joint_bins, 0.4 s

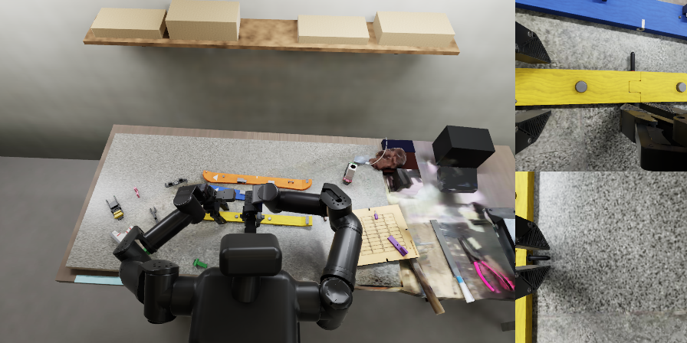R joints 98 -160 -76 -92 22 -13 71, 390 10 19, 6 0 -100, 1 100 0, 18. L joints -35 41 -47 -107 -19 45 -78, 429 138 18, 0 -34 -94, -100 2 -1, 56. Camera -151 -37 1344, 53 2 -85, 5 -100 0

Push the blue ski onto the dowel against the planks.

122 132 124 118 122 130 135 48 125 134 132 118 130 133 119 142
